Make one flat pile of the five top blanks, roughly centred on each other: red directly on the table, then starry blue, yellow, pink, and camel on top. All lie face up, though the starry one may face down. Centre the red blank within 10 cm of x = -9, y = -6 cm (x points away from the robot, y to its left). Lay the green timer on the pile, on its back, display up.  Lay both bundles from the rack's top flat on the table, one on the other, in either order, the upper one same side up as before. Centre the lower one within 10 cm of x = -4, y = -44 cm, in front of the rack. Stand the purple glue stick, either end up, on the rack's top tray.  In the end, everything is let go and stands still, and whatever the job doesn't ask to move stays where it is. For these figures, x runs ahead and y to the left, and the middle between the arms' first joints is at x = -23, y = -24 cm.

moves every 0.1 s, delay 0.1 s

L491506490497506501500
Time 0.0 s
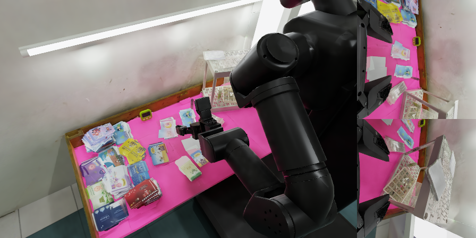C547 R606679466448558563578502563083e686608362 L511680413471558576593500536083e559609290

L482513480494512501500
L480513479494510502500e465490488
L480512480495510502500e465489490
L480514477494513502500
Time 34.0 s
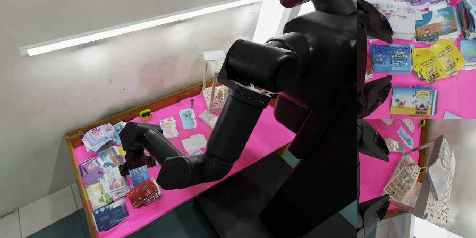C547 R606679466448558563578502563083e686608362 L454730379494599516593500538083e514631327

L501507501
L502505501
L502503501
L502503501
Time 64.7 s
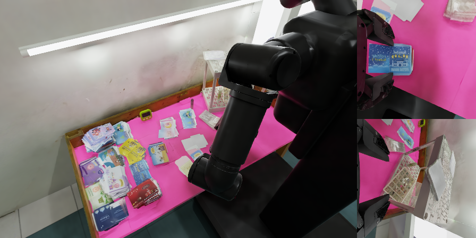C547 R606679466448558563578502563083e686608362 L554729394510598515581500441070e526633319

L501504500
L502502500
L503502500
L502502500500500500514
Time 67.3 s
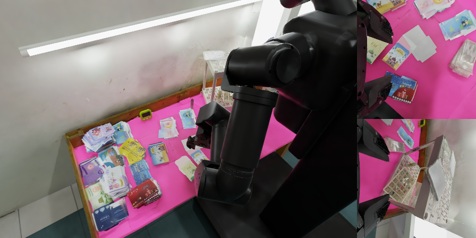C547 R606679466448558563578502563083e686608362 L528717398505598522596502471081e531631313

L468500504502486500500
L473500503502489500500
L473500503502488500500
L469501504502485499500e515508510
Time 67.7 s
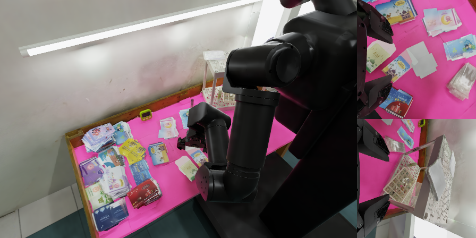C547 R606679466448558563578502563083e686608362 L517717400501597524599502488081e535632315

L473500504501488500500
L472499505502488500500
L467499506503486500500
L472499504502489500500
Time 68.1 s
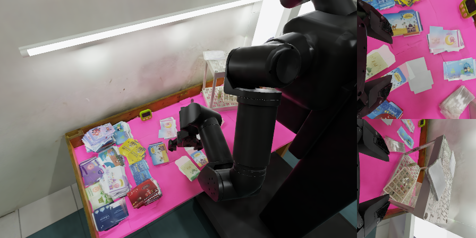C547 R606679466448558563578502563083e686608362 L504717401496596527600501510081e539635320

L473499505502488500500
L468499506502485499500
L473499505502489500500
L472498506502489500500
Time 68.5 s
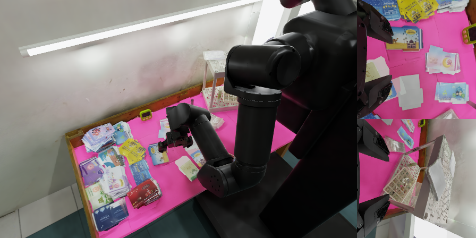C547 R606679466448558563578502563083e686608362 L492717403492596528596501526081e540638326

L469500506502485499500
L472498506502488500500
L473498506502489500500
L468499506502486500500
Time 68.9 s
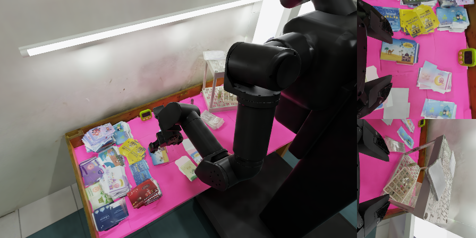C547 R606679466448558563578502563083e686608362 L483717404488595528591499541081e540640333

L473498506502488500500
L473499506503488500500e491502517
L468500506503486500500e488502521
L473498504502489500500
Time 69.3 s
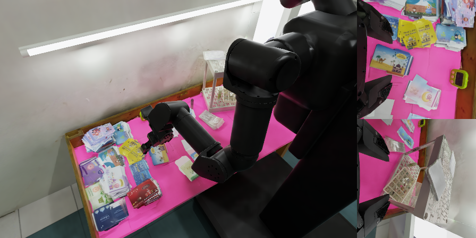C547 R606679466448558563578502563083e686608362 L469718406482594528580498559081e537642343

L474498507502488499500
L468499507502485499500
L473497507503489500500
L473498506503489500500
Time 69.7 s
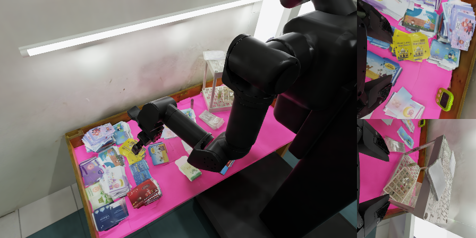C547 R606679466448558563578502563083e686608362 L459718407478594527570496571081e534642352

L471500505502487500500
L473498507502488500500e485496519
L481504506502494500500e485496508
L486509502
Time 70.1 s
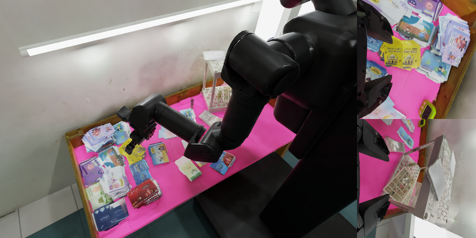C547 R606679466448558563578502563083e686608362 L449718409474593526559494581081e530641360

L489510500500499500500
L490508501
L491505502
L493504501500499500500
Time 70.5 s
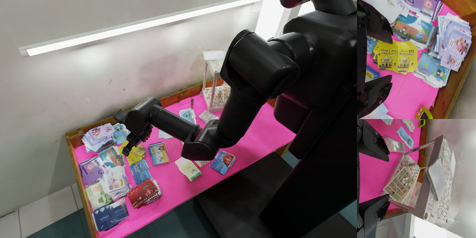C547 R606679466448558563578502563083e686608362 L445723409474593526558494581081e526640361

L493503501e490498494
L493503502e489498492
L493504499
L496504500500499500500
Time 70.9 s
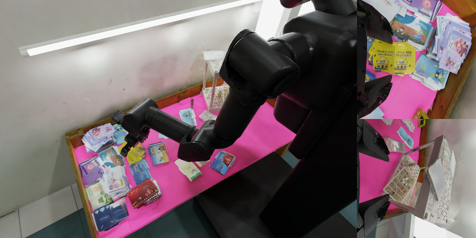C547 R606679466448558563578502563083e686608362 L443724410474593525557493582081e524639360

L497501501
L498499502e497499497
L500499502e497499496
hold
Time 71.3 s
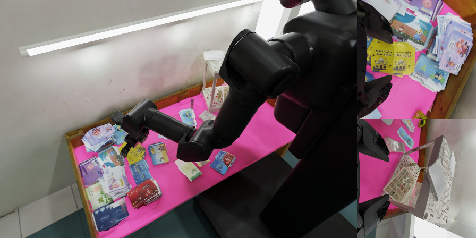C547 R606679466448558563578502563083e686608362 L443725410474593525556493583081e522639360

hold
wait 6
L488504506502500498500
L476507513503500497500
L468505516503500497500
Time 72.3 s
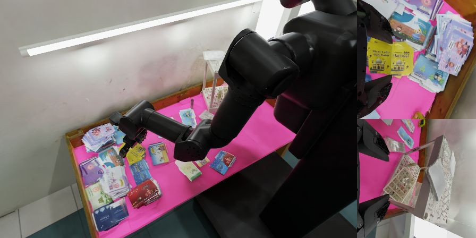C547 R606679466448558563578502563083e686608362 L440727411476593527556491582081e518637361

L470505519504501496500
L482506511502500497500
L495506505
L503506503
